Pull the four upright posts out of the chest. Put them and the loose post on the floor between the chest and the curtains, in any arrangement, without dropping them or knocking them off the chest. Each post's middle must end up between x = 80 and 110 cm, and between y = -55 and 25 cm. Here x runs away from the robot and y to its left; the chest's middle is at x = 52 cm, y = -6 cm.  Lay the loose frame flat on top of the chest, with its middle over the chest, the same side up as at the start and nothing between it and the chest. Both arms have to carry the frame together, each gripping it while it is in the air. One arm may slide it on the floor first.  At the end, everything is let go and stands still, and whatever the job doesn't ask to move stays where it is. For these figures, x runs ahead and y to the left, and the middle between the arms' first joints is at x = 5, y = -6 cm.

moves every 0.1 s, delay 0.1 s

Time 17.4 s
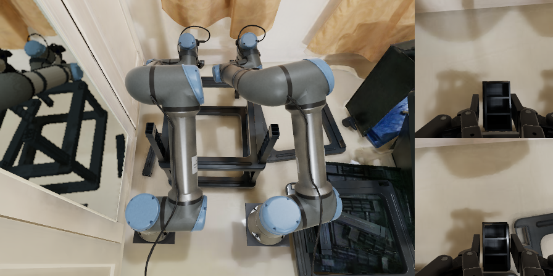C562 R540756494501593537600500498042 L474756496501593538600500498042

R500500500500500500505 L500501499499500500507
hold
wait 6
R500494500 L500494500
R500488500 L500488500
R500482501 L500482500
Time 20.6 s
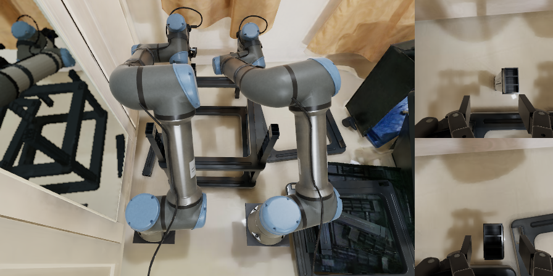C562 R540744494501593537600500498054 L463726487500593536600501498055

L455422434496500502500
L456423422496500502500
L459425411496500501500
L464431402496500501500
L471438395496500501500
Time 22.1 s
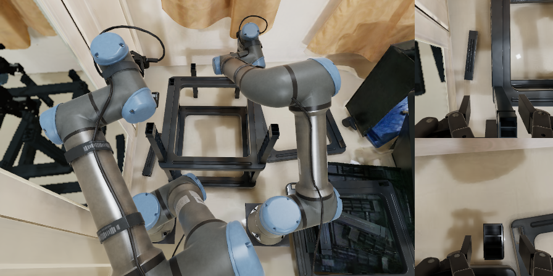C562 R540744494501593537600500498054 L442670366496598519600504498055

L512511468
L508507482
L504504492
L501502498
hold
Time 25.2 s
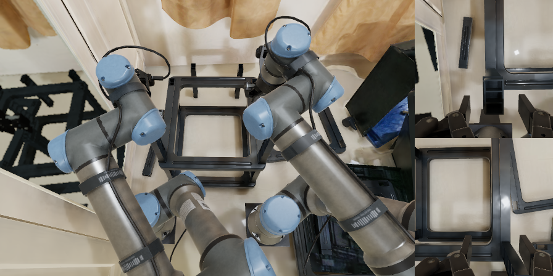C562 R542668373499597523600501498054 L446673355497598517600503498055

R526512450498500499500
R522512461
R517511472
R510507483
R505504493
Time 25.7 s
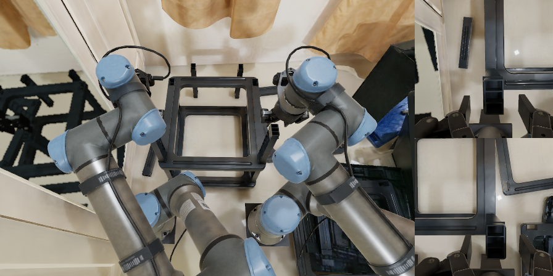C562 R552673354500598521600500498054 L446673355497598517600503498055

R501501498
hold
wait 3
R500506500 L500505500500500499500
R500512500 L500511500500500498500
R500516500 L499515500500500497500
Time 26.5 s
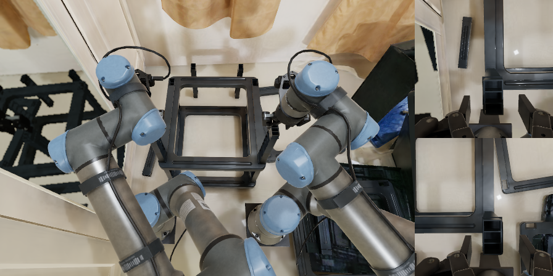C562 R552674353500598521600500498054 L446675355498598517600503498055

R500515500 L499514500
R500516500 L499513500
R500516501 L500512500
R500517500 L500511500
R500516500 L500511500
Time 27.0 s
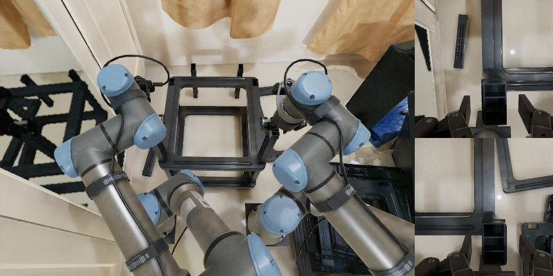C562 R552682353500598521600500498054 L446681355500599517600500498055

R500511500 L499507500
R500505501499500500460 L499503500500500500460
R500501500499500500460 L499499500500500500460
R499500500499500500460 L500499500500500500460
R499499500500500500465 L500499501501500500464
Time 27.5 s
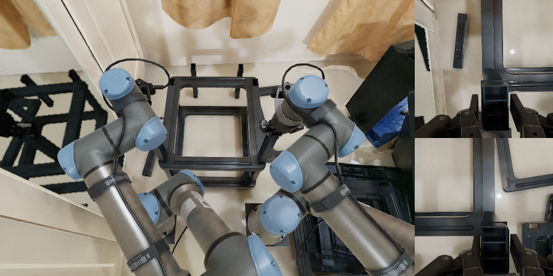C562 R553685353500598520600500498031 L446684355500599517600500498032

R500499500500500500473 L500499501501500500474
R500500500500500500473 L500499501500500500474
R500500500501500500473 L499499500500500500474
hold
hold
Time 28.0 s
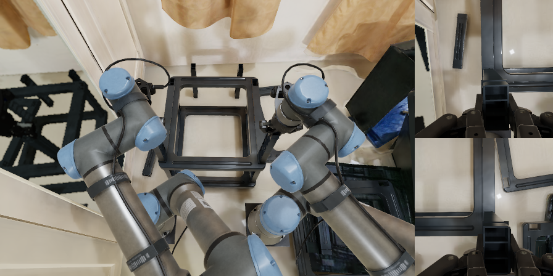C562 R552685353500598521600500498027 L446683355501599517600500498027

hold
hold
R500494500 L500493500
R500488500 L500487500
R500483500 L500483500
R500484500 L500484500
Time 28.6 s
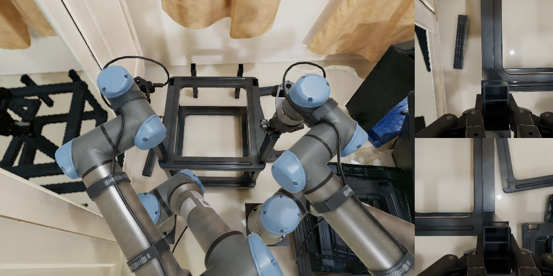C562 R552682353500598521600500498027 L446681355501598517600500498027

R500486501 L495486500500497505490
R499488501 L491487501500494510490
R499490500 L489488501500492514490
R500490500 L489487501499493514490
R500490500 L489487500499493514490
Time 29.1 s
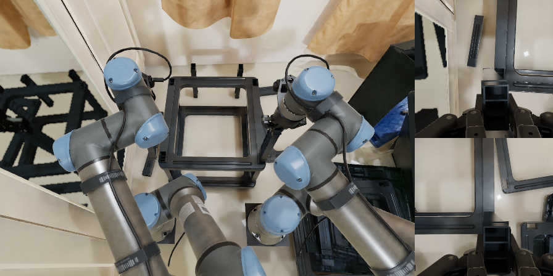C562 R552677353500598521600500498027 L443675355487598517599512505027

R500490501 L488487501499493514490
R499494500 L493492501500495508490
R500497500 L497496501500498503490
hold
hold
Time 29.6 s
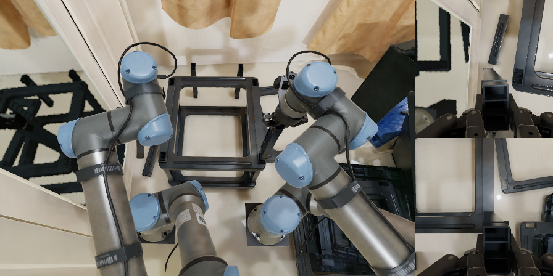C562 R552674353500598521600500498027 L440671355473595514596525512027

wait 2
R499497502
R495491507
R490483516
R484475525
R479469535
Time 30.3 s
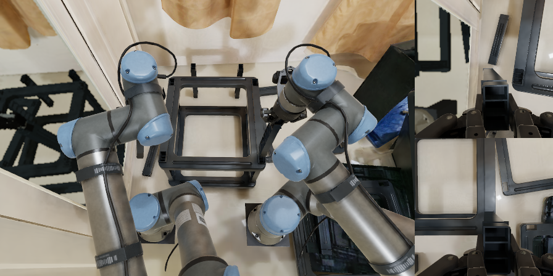C562 R550670356500598521600500498027 L440671355473595514596526512027

R474465544
R469464555
R466465565
R464469575
R463475584
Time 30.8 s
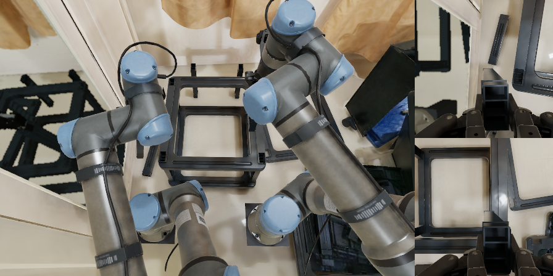C562 R538654379500598521600500498027 L440671355473595514596526512027

R463482592
R465492598
R468501603
R472512605
R477522605
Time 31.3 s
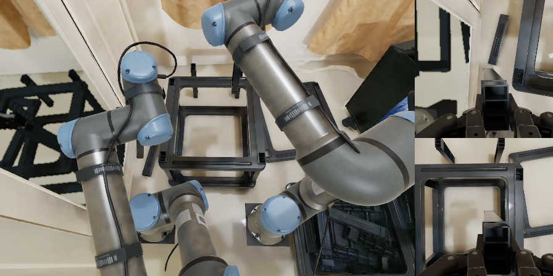C562 R522649423500598521600500498027 L440671355473595514596526512027

R482532601
R487538597
R492543589
R497546581
R501547570
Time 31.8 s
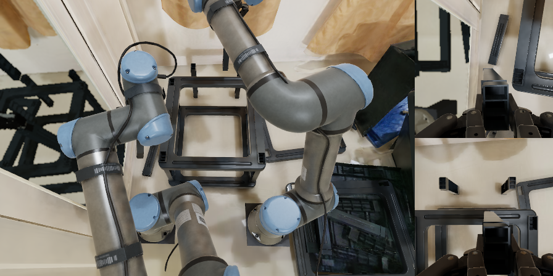C562 R516664467500598521600500498027 L440671355473595514596526512027

R503543559
R503537546
R503529533
R502519520
R501509509
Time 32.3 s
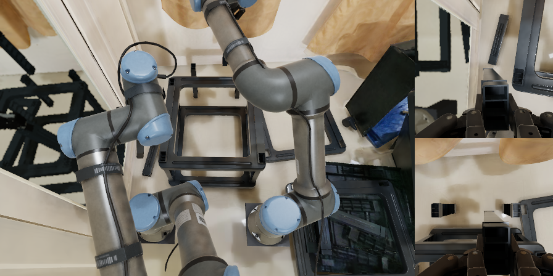C562 R517680489500598521600500498027 L440671355473595514596526512027

R500503503
hold
hold
hold
hold
hold
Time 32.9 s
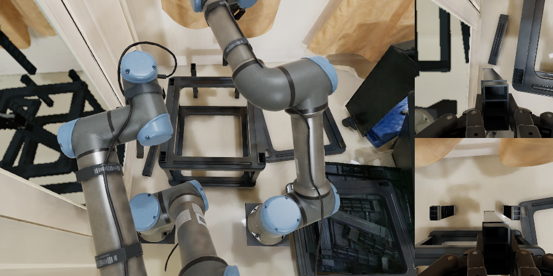C562 R518682491500598521600500498027 L439671355473595514596526512027

hold
L498503502500498500490
L493513508500494500490
L486527516501487499490
L479543522501480499490
L473555524502473498490
L470567522503469499490
L469575516504466499490
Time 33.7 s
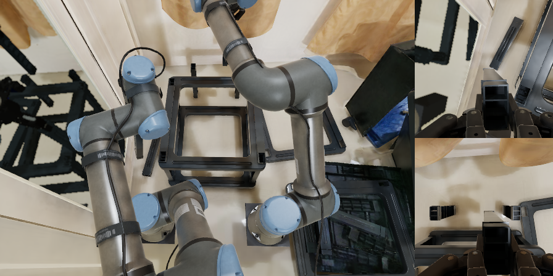C562 R518682491500598521600500498027 L432687363471595509589524538027

L470580508504464500490
L472581499504462500490
L476580491504462500490
L481575483503464501490
L486567478503467501490
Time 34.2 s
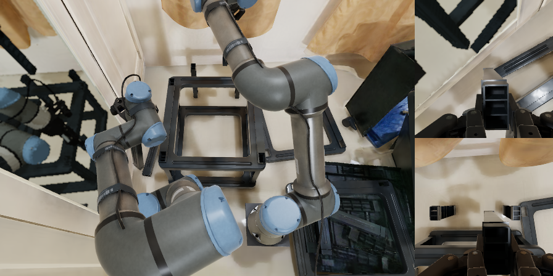C562 R518682491500598521600500498027 L419722364469595498554519582027

L491557476503471502490
L495546476503475502490
L498534480502481502490
L499521486501488501490
L499510494500495500490
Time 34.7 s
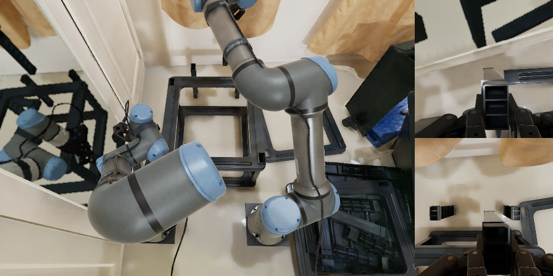C562 R518682491500598521600500498027 L416744355469594490517516597027

L499502498
L500500499
hold
hold
hold
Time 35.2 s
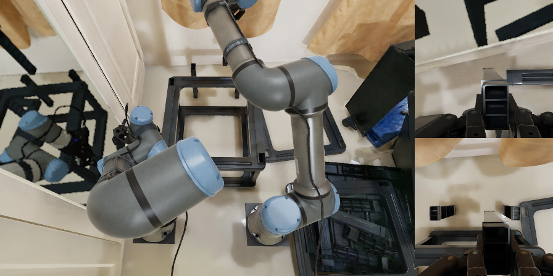C562 R518682491500598521600500498027 L416745354469594489515516598027

R500506499 L501506503501499500490
R500511499 L501511506
R500516499 L502515508502500500490
R500513500 L502515507502500499490
R500514499 L502512510
R500515499 L502508513502500499490
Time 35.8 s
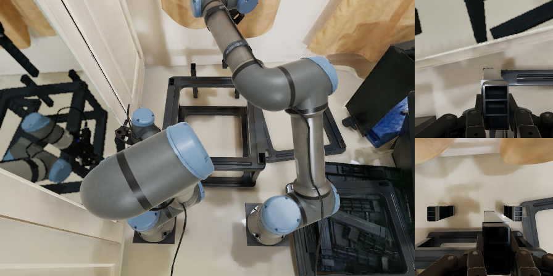C562 R517688491500598521600500498027 L416750357470595491514514598027

R500515499 L502505516503500500490
R500513499 L502505514
R500513499 L502503515502500500490
R500513499 L502501515
R500514499 L502500517502501499490
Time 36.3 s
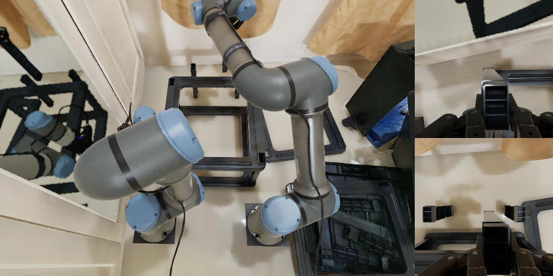C562 R517694491500598521600500498027 L417752363470595494514511598027

R500515499 L502500516
R500515499 L502500517502501499490
R500515500 L502500517502501500490
R500517499 L502500517503501500490
R500516499 L502500516
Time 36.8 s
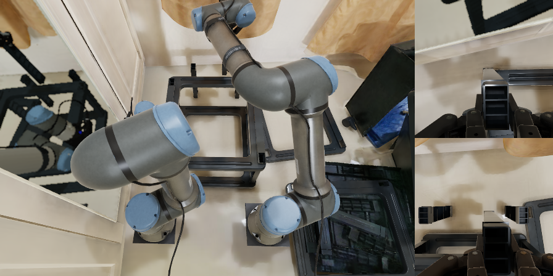C562 R517701491500598521600500498027 L418752370471596497516508598027

R500516499 L502500516
R500516500 L502500517502500500490
R500517499 L502500517
R500516499 L503500517502501499490
R500516499 L503500517502501499490
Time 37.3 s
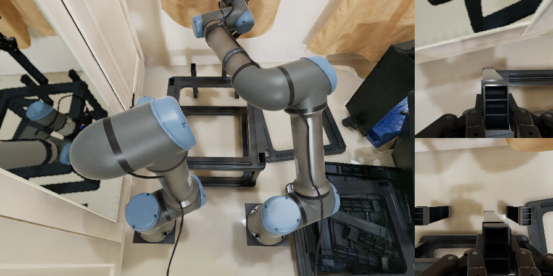C562 R517708491500598521600500498027 L419752378471596500516505599027

R500517500 L503501516
R500517499 L502501517502500500490
R500517499 L502501516
R500516499 L502500516502500500490
R500517499 L502500517
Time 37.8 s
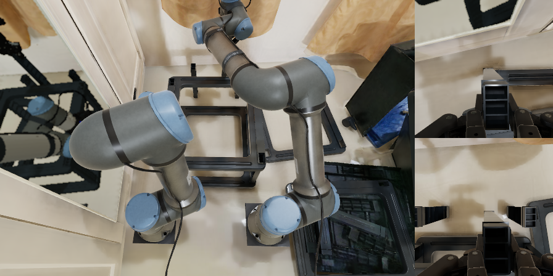C562 R517715491500598521600500498027 L420752385471596503516502599027

R500517499 L502500517502501499490
R500516499 L502500517
R500516499 L502501516
R500516499 L502501516
R500517499 L502501516
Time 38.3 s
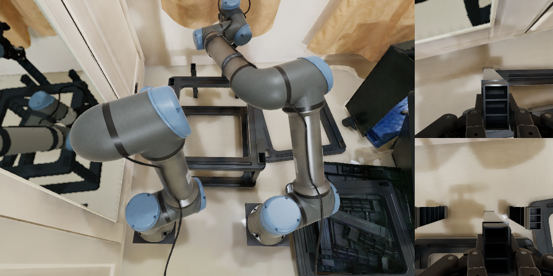C562 R517721491500598521600500498027 L421752393472596505517500598027

R500516500 L502500516
R500517499 L501500516500500499490
R500517499 L501501516
R500517499 L502501516
R500516499 L502501516499500499490
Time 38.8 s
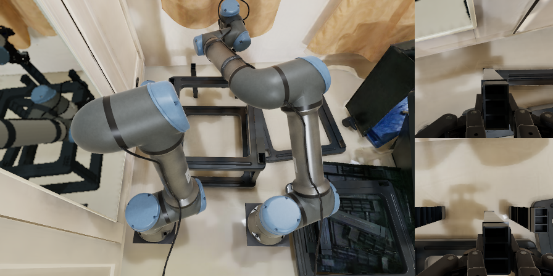C562 R517728491500598521600500498027 L421752400473596505517500598027

R500516499 L502500516
R500516499 L502500517
R500517499 L502501517
R500517499 L501501516
R500517499 L501501515500501499490
